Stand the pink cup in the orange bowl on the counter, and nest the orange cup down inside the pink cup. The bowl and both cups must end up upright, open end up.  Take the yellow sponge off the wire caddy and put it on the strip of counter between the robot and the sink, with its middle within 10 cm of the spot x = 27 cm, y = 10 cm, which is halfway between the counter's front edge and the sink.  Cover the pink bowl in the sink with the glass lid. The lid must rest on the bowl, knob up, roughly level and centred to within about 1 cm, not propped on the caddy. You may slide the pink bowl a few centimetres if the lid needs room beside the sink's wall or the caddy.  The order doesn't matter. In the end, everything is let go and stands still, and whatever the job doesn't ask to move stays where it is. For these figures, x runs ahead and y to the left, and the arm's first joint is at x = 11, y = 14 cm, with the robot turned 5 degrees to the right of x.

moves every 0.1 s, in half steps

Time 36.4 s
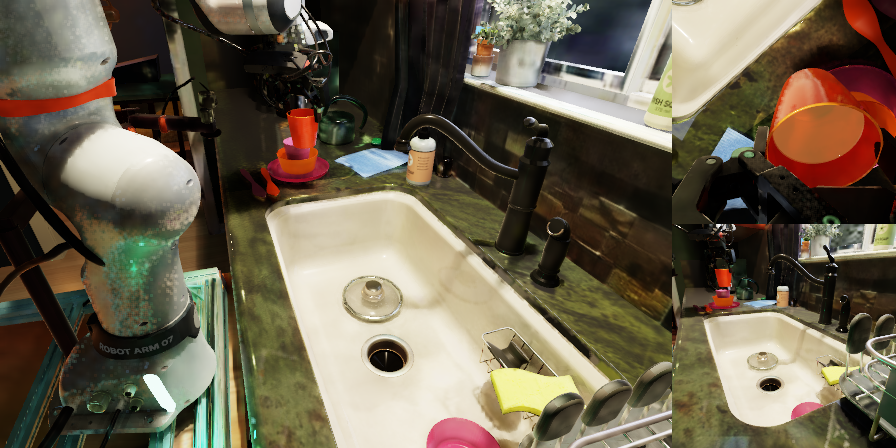C532 R476568480510597521409500541077e435463361

R487504600496484501490
R487506602496484501490
R484506610496482499490
R489506595496486499490
R491510590496488501490
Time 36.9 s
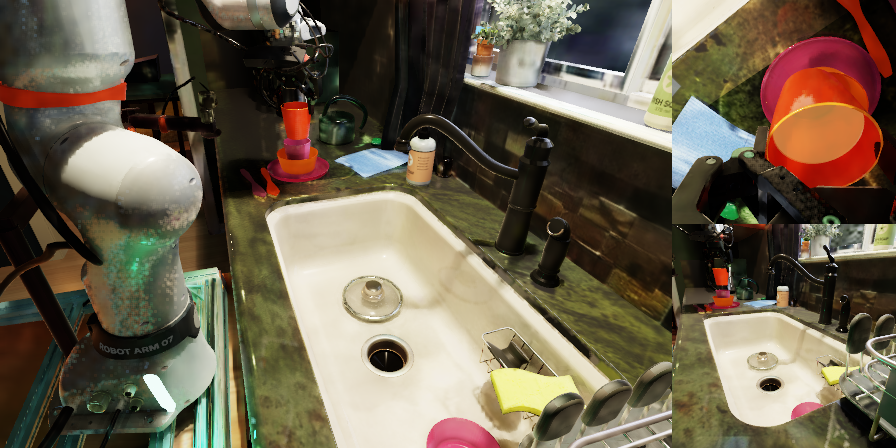C532 R471567494507597521405500531077e440466370

R497510582496490501490
R499510575496490501490
R501510568497492499490
R500510561497494499490
R505510549
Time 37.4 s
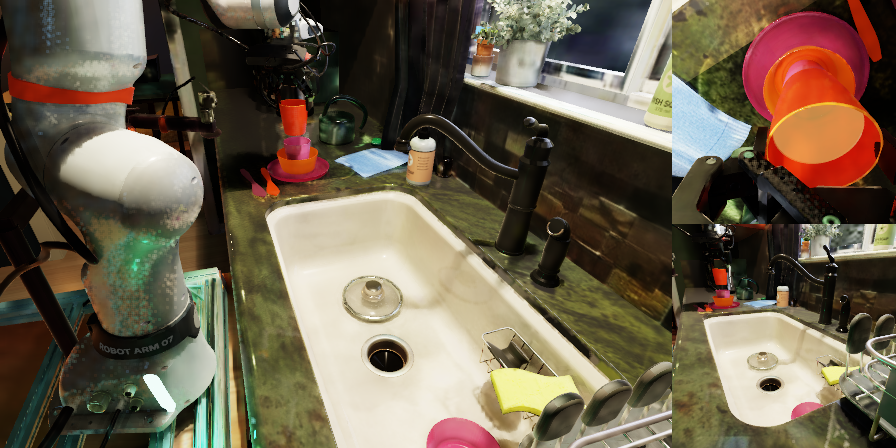C532 R469568503505598521403499525077e443469376

R505510543496496499490
R506510540
R506508540
R505510543497498499490
R505510543
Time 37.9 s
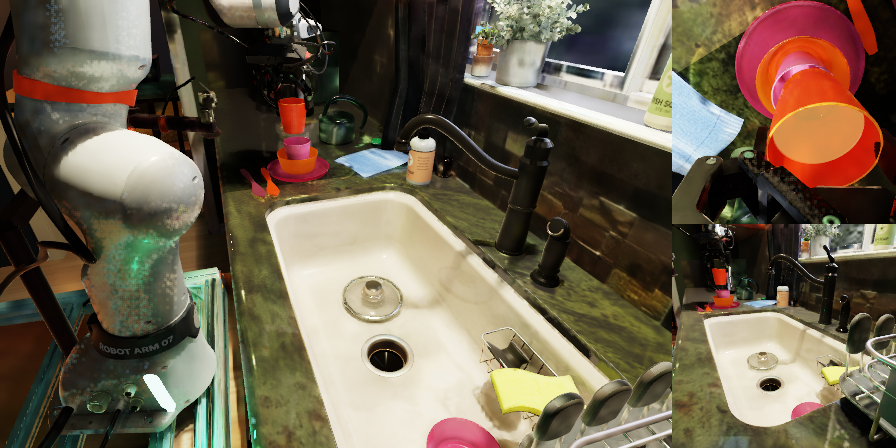C532 R468568506504598521403499523077e444470379

R507510538497498499490
R509510531
R511510526
R511510524
R510510522
